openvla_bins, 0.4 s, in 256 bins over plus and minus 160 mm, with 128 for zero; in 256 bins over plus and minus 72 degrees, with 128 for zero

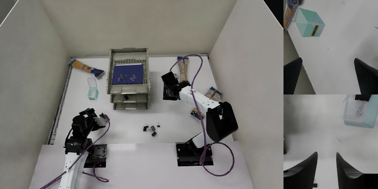R 166 18 987, 1 0 100, 100 7 -1, 30. L -299 122 949, 20 -51 83, 44 81 39, 85. Camera 968, -1 -50 -86

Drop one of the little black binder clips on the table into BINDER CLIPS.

92 203 104 129 113 124 89 128 128 128 128 128 128 255
